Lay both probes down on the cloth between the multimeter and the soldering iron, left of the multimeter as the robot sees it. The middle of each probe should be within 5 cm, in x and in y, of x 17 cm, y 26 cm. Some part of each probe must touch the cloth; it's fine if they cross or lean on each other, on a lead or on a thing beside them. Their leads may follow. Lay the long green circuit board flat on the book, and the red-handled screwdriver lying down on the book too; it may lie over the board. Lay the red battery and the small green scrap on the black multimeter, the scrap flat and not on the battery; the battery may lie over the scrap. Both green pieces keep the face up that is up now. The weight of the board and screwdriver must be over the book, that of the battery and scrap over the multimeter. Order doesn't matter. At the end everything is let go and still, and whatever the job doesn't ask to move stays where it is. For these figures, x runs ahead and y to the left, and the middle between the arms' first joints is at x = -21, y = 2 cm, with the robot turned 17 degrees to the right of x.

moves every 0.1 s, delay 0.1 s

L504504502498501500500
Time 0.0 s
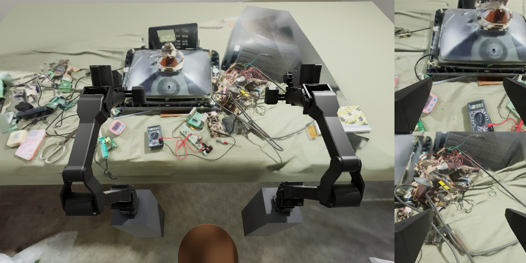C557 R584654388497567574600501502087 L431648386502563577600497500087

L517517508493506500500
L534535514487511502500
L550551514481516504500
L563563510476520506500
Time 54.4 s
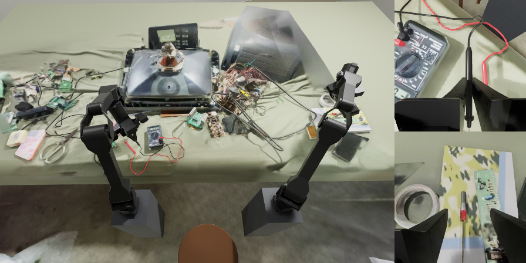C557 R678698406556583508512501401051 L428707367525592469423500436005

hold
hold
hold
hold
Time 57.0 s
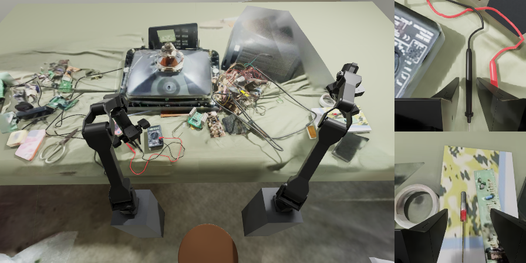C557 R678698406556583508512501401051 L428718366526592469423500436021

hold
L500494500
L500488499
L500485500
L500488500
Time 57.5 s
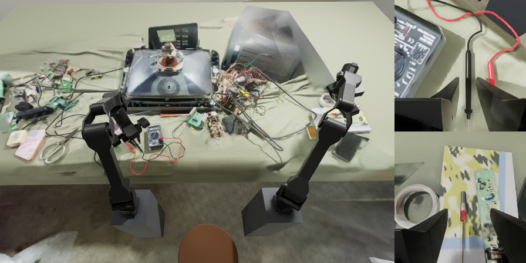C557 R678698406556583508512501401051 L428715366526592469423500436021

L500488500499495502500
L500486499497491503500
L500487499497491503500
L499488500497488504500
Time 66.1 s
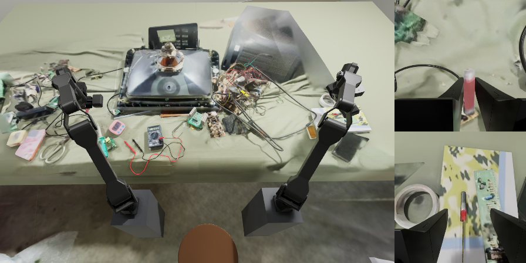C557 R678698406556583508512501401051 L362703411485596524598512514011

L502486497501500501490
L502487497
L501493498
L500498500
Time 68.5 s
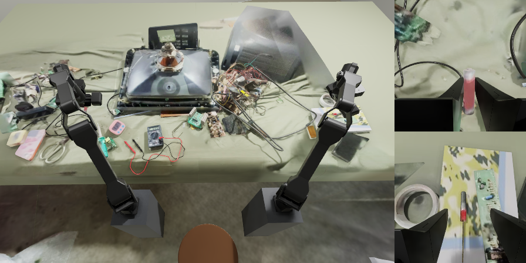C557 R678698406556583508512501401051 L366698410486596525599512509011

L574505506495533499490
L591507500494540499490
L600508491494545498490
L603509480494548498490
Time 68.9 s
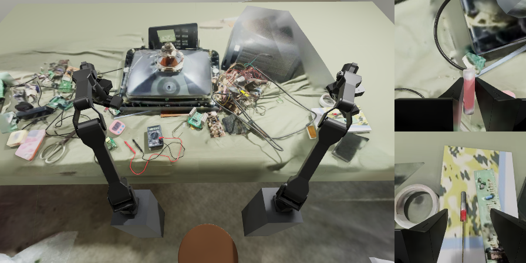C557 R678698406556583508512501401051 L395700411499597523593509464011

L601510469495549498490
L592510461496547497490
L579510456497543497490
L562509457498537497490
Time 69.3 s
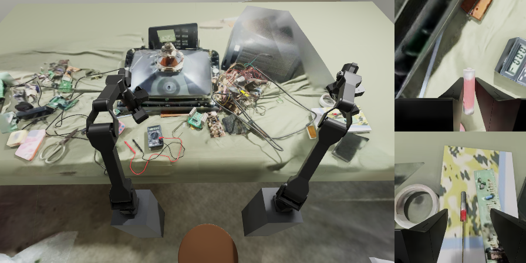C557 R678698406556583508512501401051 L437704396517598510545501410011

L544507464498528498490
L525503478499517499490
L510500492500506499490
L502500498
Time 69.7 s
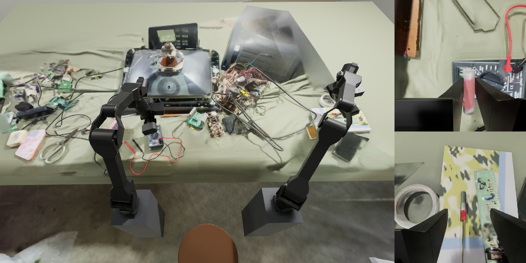C557 R678698406556583508512501401050 L450705386521598503519499402011

hold
hold
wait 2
L500506500
L500511501
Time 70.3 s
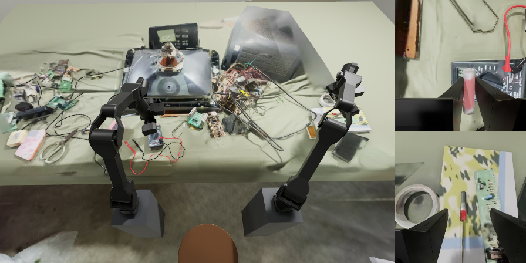C557 R678698406556583508512501401051 L449706386521598503519499402011

L501514502
L501512501
L501509501
L500509500
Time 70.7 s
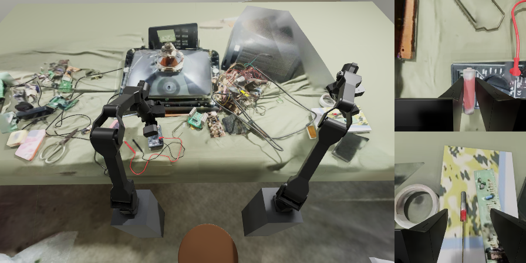C557 R678698406556583508512501401051 L450710387521598504519499402011

L500506500500500500514
L500503500500500500509
L500500500500500500508
L500500500500500500495
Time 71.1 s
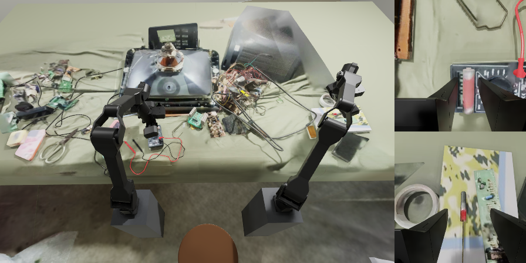C557 R678698406556583508512501401051 L450712387521598504519500402014

hold
hold
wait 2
L500494500
L500488500
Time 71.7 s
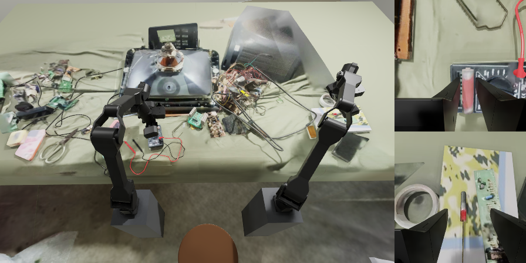C557 R678698406556583508512501401050 L450712387521598504519500402019

L500485499
L500489499
L500489500500500500540
L500487500500500500540
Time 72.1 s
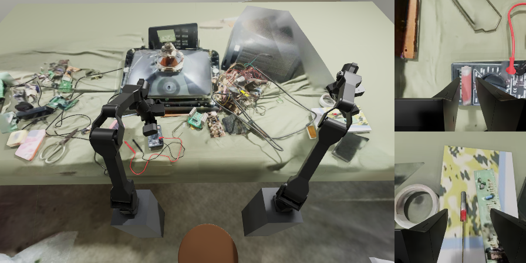C557 R678698406556583508512501401050 L450707387521598504519499402026

L500485500500500500540
L500489501500500500531
L500496500500500500518
hold
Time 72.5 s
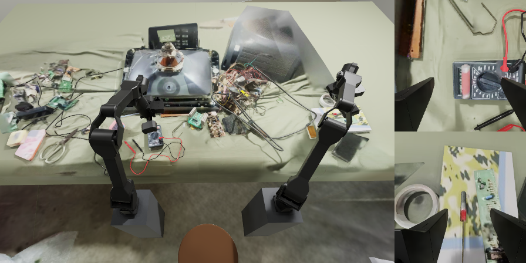C557 R678698406556583508512501401050 L450702387521598503519499402087

hold
hold
hold
hold
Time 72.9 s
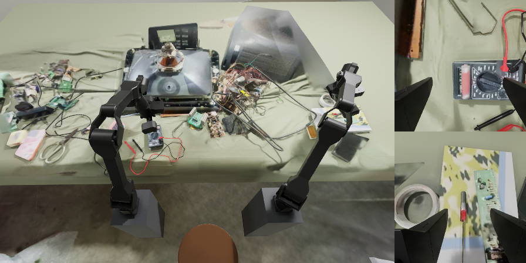C557 R678698406556583508512501401050 L450703387521598503519499402086

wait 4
L500498501501499500500
L498493502502495500500
L495487504504490500500
L494481505506485500500
L492475507508480499500
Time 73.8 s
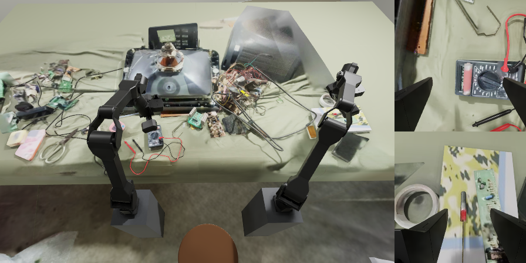C557 R678698406556583508512501401050 L449699388520597509528503404086

L489470507510476498500
L488466506511474496500
L486462504512472494500
L486459503513471492500
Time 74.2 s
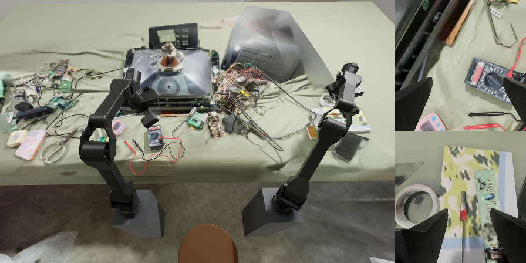C557 R678698406556583508512501401050 L444687390517594529558514420086

L486457501514470491500
L485457499515471489500
L485458496515472487500
L485459494515473487500
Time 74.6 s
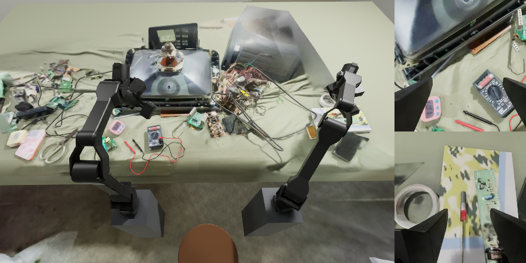C557 R678698406556583508512501401050 L439669391511584553587518453086

L487461492514476487500
L489466491513479486500
L490470492512482487500
L492476492509486489500
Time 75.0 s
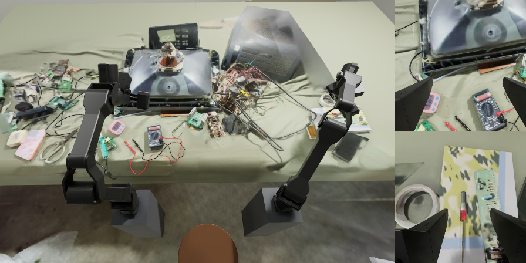C557 R678698406556583508512501401050 L434654388505571571599506486086

L493482494507490492500
L496490496504494495500
L499496498502498498500
hold
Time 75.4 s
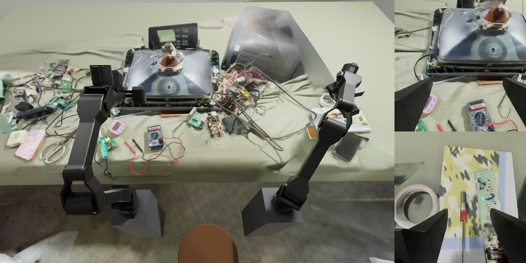C557 R678698406556583508512501401050 L432648386502564577600497500086

hold
hold
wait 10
R487500509500495501500
R454503532499485501500
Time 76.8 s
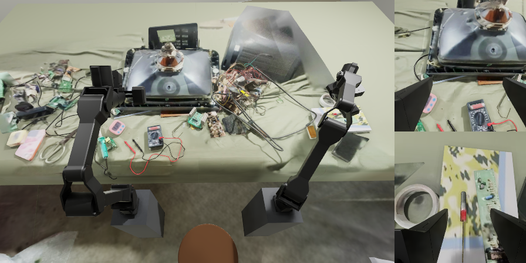C557 R678699407556583508513501401050 L432648386502564577600497500086

R410505556499472502500
R376507563498462502500
R366508552498460501500
R381508534498465501500
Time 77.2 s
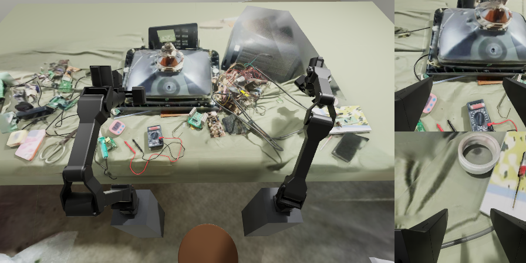C557 R634701428544585530556500417050 L432648386502564577600497500086

R421505517499478500500
R468501506500491500500
R496500501
hold
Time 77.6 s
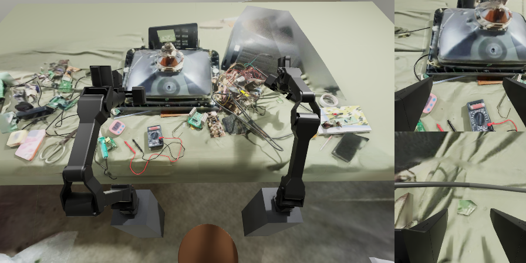C557 R614703433537585537572500430050 L432648386502564577600497500086

hold
hold
hold
hold
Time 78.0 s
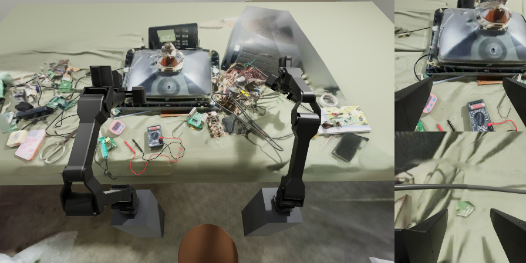C557 R614702433537585537571500430050 L432648386502564577600497500086

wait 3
R501505501
R502512502
R502514503500501500500
R502514502
R502514502
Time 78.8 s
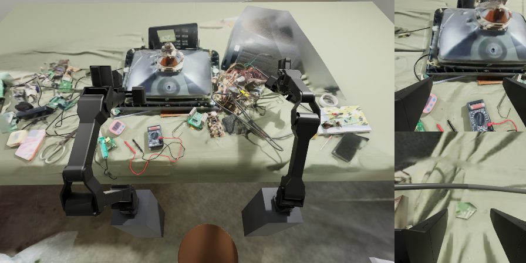C557 R615706433537585537571500430050 L432648386502564577600497500086

R503515503499501500500
R503516503
R502514503
R501514502500501500500
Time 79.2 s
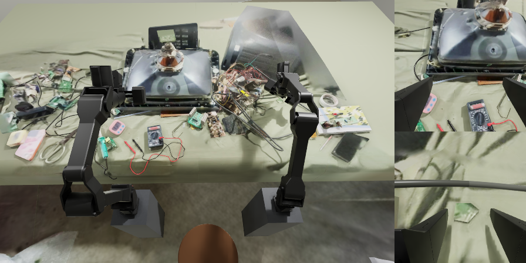C557 R616712434538585536571499429050 L432648386502564577600497500086

R501513503
R502513502
R502509502
R502508502
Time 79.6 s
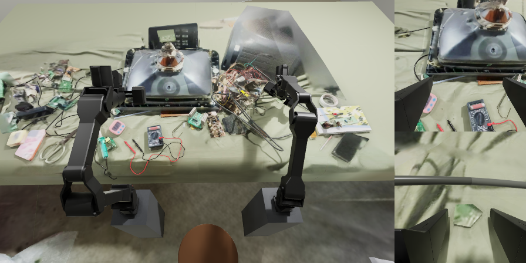C557 R617717435538585536570499429050 L432648386502564577600497500086

R500509502
R501506501
R500503500500500500478
R500501500500500500478
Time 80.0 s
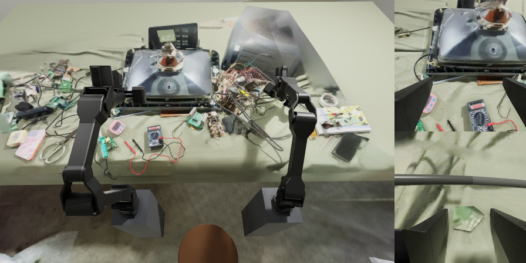C557 R617719436538585537570500428038 L432648386502564577600497500086

R500501500500500500491
R498501500500500501494
R499501499499500500494
R499501500500500500494
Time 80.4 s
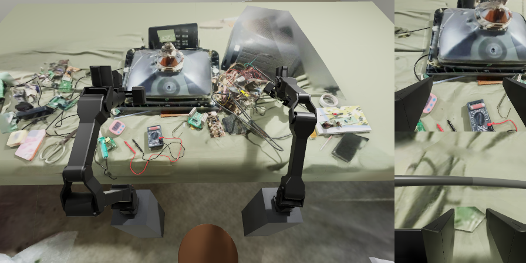C557 R617719436538585537570500428035 L432648386502564577600497500086

R498495499500500500504
R497490497
R498489497
R498486498
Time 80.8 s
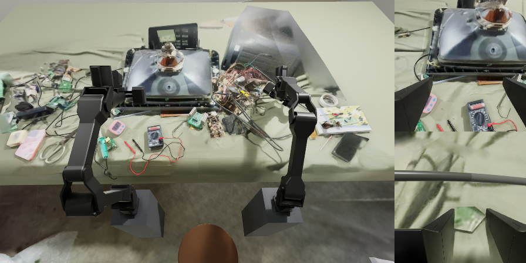C557 R616717435538585536570499429035 L432648386502564577600497500086

R497485497
R497488497
R499493499
hold
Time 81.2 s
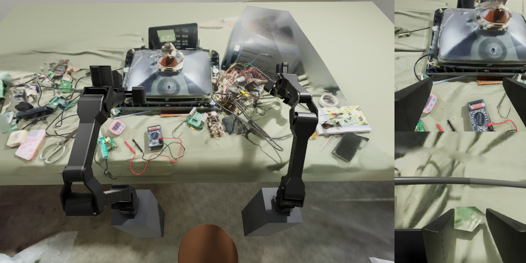C557 R615713434538585536570499429035 L432648386502564577600497500086

hold
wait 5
R498495498500498501500
R496481492499493501500
R491463483498485501500
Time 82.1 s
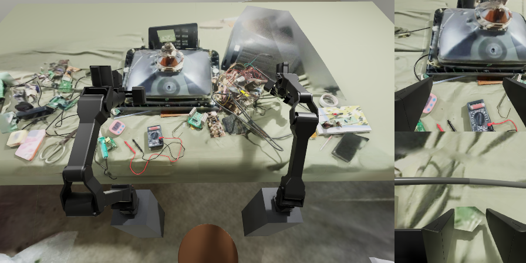C557 R615711433537585537571500429035 L432648386502564577600497500086

R486450474498478501500
R482444467499474501500
R480444460499473500500
R480448457500473499500
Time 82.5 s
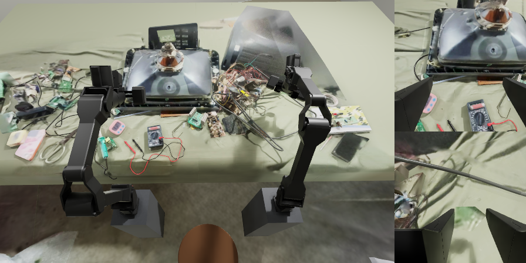C557 R610690423523587544589500454035 L432648386502564577600497500086

R481456459501475498500
R484467465502480499500
R489481478502488499500
R495493491501495500500
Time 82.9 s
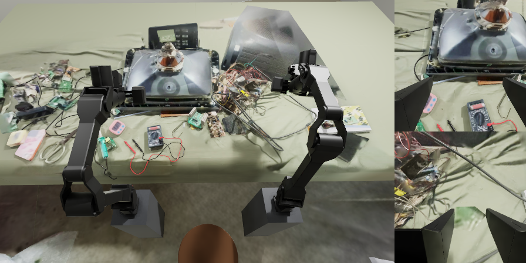C557 R603673409509585551599500483035 L432648386502564577600497500086

R499500497
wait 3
R495501503500498500500
R481503510500493500500
R460504519500486500500
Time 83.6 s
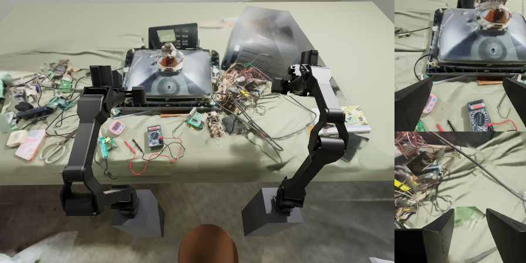C557 R600673409506585552599500488035 L432648386502564577600497500086

R438507526501479500500
R418511529501473500500
R398514526501468500500
R381516518502464500500
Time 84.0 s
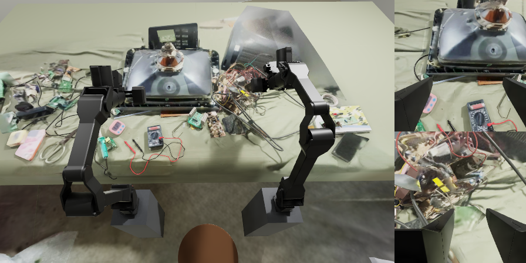C557 R574676418490585552598500518035 L432648386502564577600497500086

R369520505502462501500
R361523489502460501500
R357525472503459501500
R359527455503460502500
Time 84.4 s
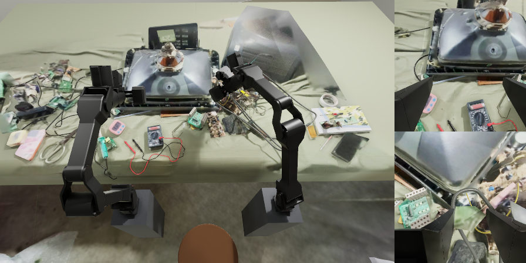C557 R522685418463583541575501566035 L432648386502564577600497500086

R367527439503461502500
R380528427502463502500
R397527423503466503500
R416523424502471503500
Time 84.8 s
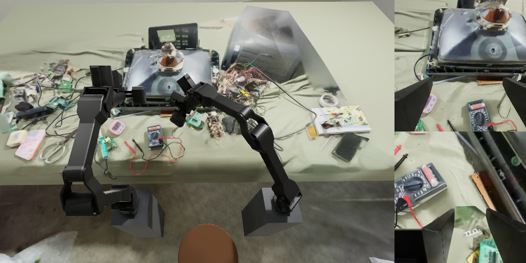C557 R470697392444581518531500595035 L432648386502564577600497500086

R436520432502476502500
R455515447501482502500
R474509468501489501500
R490503489501496501500
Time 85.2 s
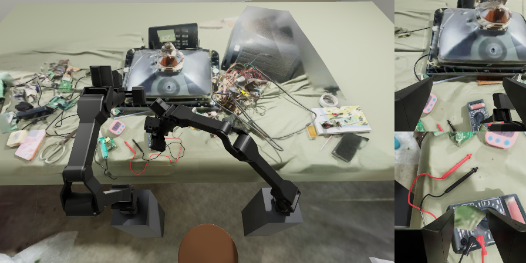C557 R446706366438578500499499600035 L432648386502564577600497500086

hold
hold
hold
hold
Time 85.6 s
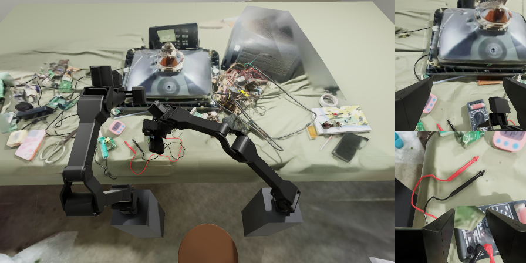C557 R445706366438578500498498600035 L432648386502564577600497500086

hold
R501507501499500499500
R500512501
R499514501499500498500
R500510501
R499506500
R499506499
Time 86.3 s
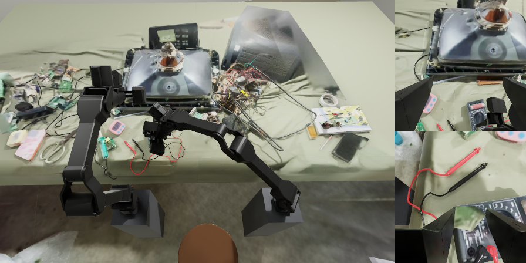C557 R446710366440580499499500600035 L432648386502564577600497500086

R500505500500500500514
R500503500500500500506
hold
R500500500500500500494
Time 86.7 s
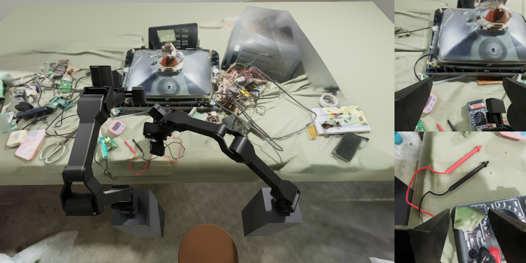C557 R445712366439580499498500600041 L432648386502564577600497500086

hold
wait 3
R500494500500500501500
R500488500500500502500
R500484500501500502500
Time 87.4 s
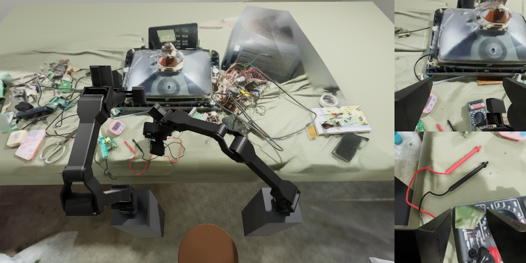C557 R446711366439579500498499600040 L432648386502564577600497500086

R500487500
R504489498500500500540
R507490496499500499540
R509490494499500498532
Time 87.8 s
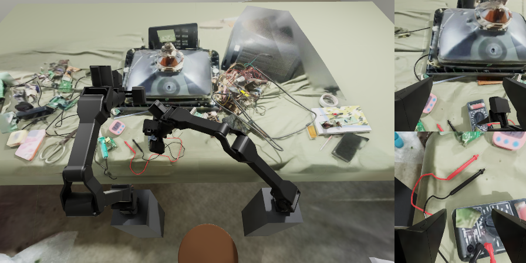C557 R446706366438579500499499600065 L432648386502564577600497500086

R506492496499500499510
R503497499
hold
hold
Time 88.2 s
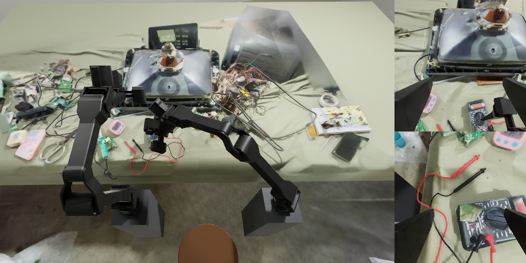C557 R448703365439579499499500600084 L432648386502564577600497500086

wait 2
R504498504500501500500
R513489515500505500500
R528478532501511501500
R546468546501517501500
R562461554501522501500
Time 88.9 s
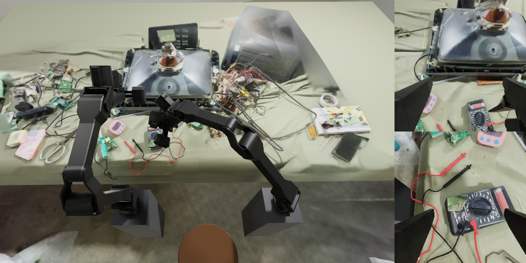C557 R456697373439579505508500600084 L432648386502564577600497500086

R577456557501526502500
R591454554501530503500
R604453547502532503500
R613454537502534503500
